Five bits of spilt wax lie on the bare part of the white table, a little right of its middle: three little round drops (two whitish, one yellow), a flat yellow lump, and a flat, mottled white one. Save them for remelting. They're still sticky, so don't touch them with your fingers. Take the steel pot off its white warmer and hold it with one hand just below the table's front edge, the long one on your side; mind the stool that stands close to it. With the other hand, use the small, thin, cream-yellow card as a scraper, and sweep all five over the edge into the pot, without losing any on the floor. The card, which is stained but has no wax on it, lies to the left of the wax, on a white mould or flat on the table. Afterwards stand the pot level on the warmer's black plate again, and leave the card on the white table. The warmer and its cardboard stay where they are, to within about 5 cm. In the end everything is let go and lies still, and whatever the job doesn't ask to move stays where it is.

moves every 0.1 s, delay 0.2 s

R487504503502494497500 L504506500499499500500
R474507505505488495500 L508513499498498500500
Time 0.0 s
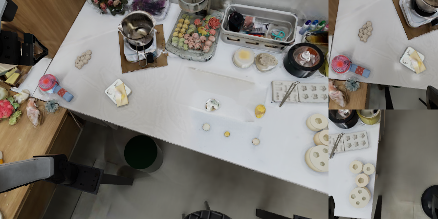C569 R622610285509588546598501480098 L402606330508587550598501483098

R462510507507482492494 L513522498496495500500
R460506509510480490494 L515525497497493499500
R475500509510486491500 L509514498499493499500
R477501511510486491500 L509515499500492500493
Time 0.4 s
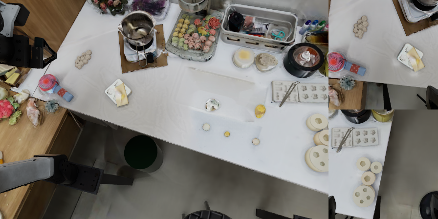C569 R612614285505587549600498493095 L406613330508589545599500483098

R474504513510485491500 L512519500500491500493
R477504510508487492500 L511517498499493500500
R474503511510486492494 L511519499498491499500
R472501513511485491494 L512520500499490499500
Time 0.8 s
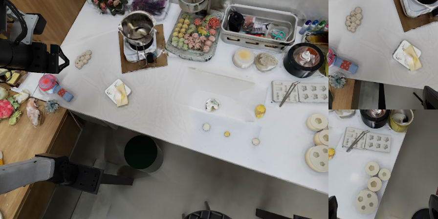C569 R602616287502583555599491510093 L411621329506591541599500487092

R477501510509487492500 L510518499499492500500
R474501511510486492500 L512521499498492500493
R472502512511485491500 L512522501498490500493
R476502510510487493500 L510519500498492500500
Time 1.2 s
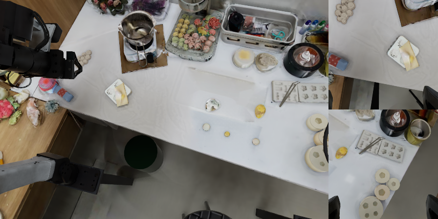C569 R593619288498580559596484525087 L415628328504593538600499491092

R474501511510486493493 L511523500497491500500
R472500513512485492493 L513526501497490500500
R476500510510488493500 L510522500497492501500
R472501510511486493500 L512525500496492501494
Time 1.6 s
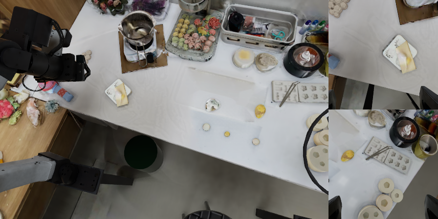C569 R584622290493576564589475539083 L420635328502594535600498498085

R470500513512485492500 L513527500497491500494
R475499511510487494500 L510522499497492501500
R472500511511486493493 L511525499496492501500
R468502513511484493493 L513526500497491501500
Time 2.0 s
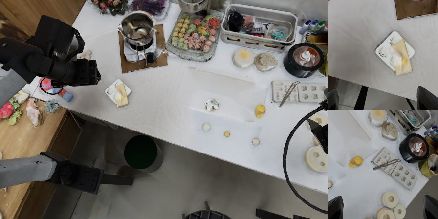C569 R574625292487573567579467551081 L425644327501595531600498504080

R473504511509487494500 L510522499497492501500
R470505512509485493500 L511526498496492501494
R467504513511484492500 L512527499496491501494
R471502511510486494500 L510523498497493501500
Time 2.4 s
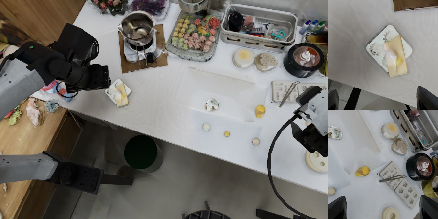C569 R565627293481569570568458560074 L429651327499596527600498509078

R468504511510485494494 L511527497496492501500
R466503513511484493494 L513528498496491501500
R471502510509486495500 L510523498496493501500
R471503510509486494500 L509523497496493502494
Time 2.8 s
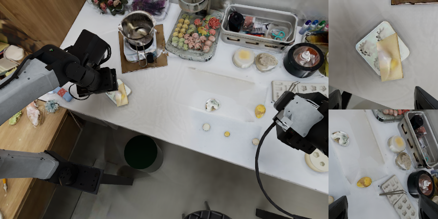C569 R556629295474566571555450567070 L434659327499597523599498515074

R474501509509487495500 L507519497497493501494
R470502508509486495500 L508519496496494501500
R477503506507489497500 L505516495496495502500
R480502505506490497493 L503513496496496501500
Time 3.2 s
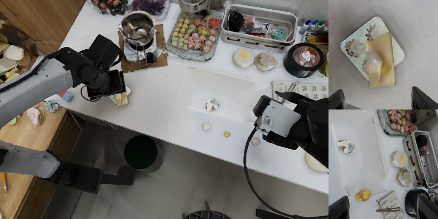C569 R547631298469563571542442570069 L438666327498598520598498520068

R482500505505491498493 L502510495497497501500
R482501504505491498500 L501509495497497501500
R483500503504492499500 L500509493496498502500
R484498503504493500500 L500509493496498502500
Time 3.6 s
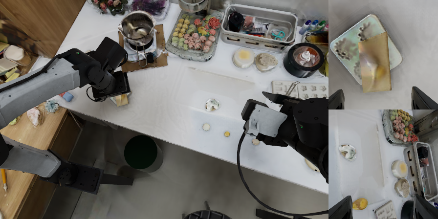C569 R543633299466562571534438571062 L440669327497598519597498523068

R484499503504493500500 L500509493496498502500
R484499503504493500500 L500509493496498502500
R486498502504494500500 L499508493496498502500
R489497502503495500500 L498507493496499502500
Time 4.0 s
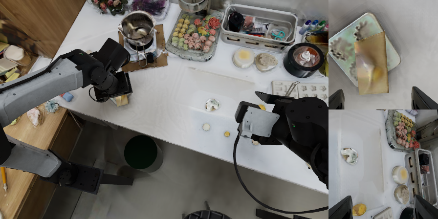C569 R540634299463562570528436571062 L441670327497598518597498525068

R491497501503496501500 L498505493497499502500
R493497501502497501500 L497505493497500502500
R493496501502498502500 L497505493497499502500
R494497501502498502500 L496504493497499502500
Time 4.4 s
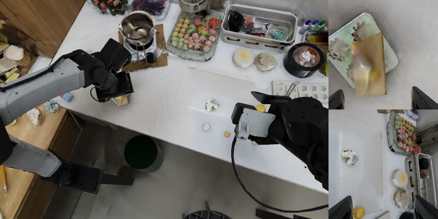C569 R538634300462561569524434571062 L442671328498598518597497525068

R494497501502498502500 L497503493497500502500
R495498501 L497503494497500502500
R496500500 L497502495497500502500
R498502499 L498501497
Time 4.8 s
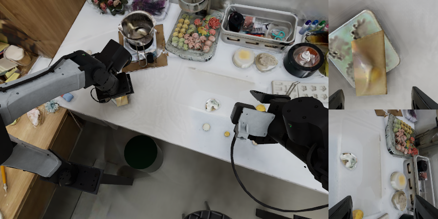C569 R537633300460559570525434571062 L441672327497598517597498526068

R500502499
R501502499
R501502500 L501498501
L501498502
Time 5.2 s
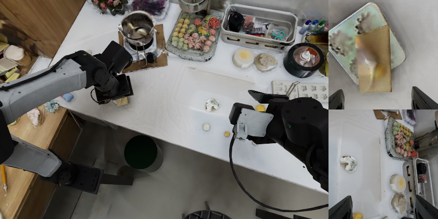C569 R536633300459559570524433570062 L441673325495599515597501526068

L501498502
L501499502
L501498502
L501499502
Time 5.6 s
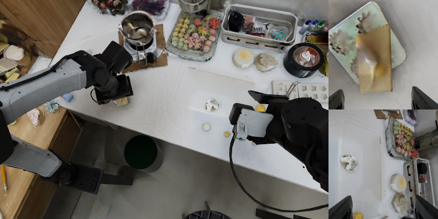C569 R536634300459559570524433570062 L441673325495599514597501526068

L501499502
L501499502
L501499502
L501498502
L501499502
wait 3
L500502496497500499500
L500504491494499498500
L500506487491499497494
L499507483489499498494
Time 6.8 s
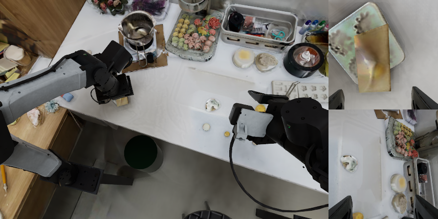C569 R536634300459559570524433571062 L441672325496599515597500526068

L498512486491499499500
L496515490493499500500
L495516494495499500500
L494517495497499501500
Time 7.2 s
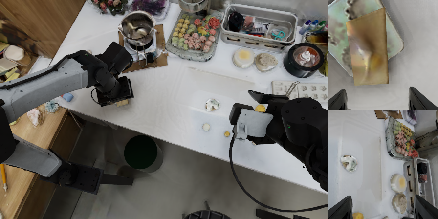C569 R536634300459559570524433571062 L443674322500600507597499525063

L494517496
L495515496
L495514497
L495514497
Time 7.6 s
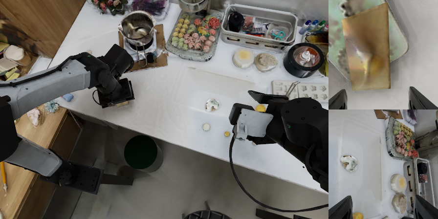C569 R536634300459559570524433571062 L442677322500600506597499526063

L495514496
L494512496498500501475
L494509496498499501475
L494507496498499501487
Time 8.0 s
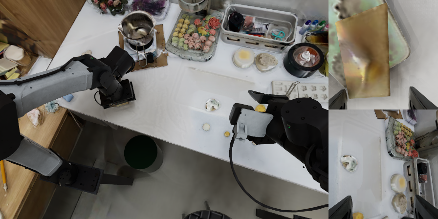C569 R536634300459559570524433571062 L443680322500600506597498526057

L494507495
L493507495497500502500
L493507495497500502500
L494506495
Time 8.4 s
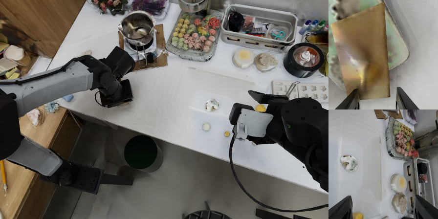C569 R536634300459559570524433571062 L443680322500600506597498526038

L494506495
L494505495
L494505495
L494505495
L494505495
L494505495
L494505495
L494498495
L494490494
L494489494
L494488494
L496488497499500501524
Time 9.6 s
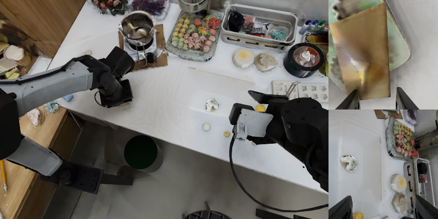C569 R536634300459559570524433571062 L442680322500600505596498527038

L498488499501500500525
L501488502502500499513
L502488503
L502488503503501499500
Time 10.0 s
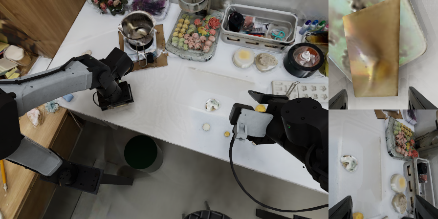C569 R536634300459559570524433571062 L440680320498600502596502527062

L503488504503501499500
L503493504503501499500
L503498505
L502503504
